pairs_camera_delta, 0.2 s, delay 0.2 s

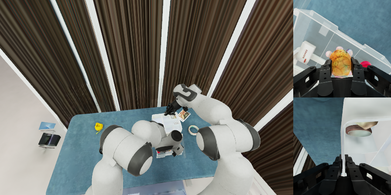R 159 131 1076, -60 61 51, 13 71 -69, 5. L 170 405 1056, -3 54 84, -77 53 -37, 34. Camera 1103, -2 -70 -71

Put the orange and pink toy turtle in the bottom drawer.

R: position x=+0 y=+8 z=+3 rotation rx=-0.1 ry=+0.1 rz=-0.8 grip=-5 | L: position x=+13 y=+5 z=+17 rotation rx=+0.1 ry=+1.0 rz=-0.8 grip=-34
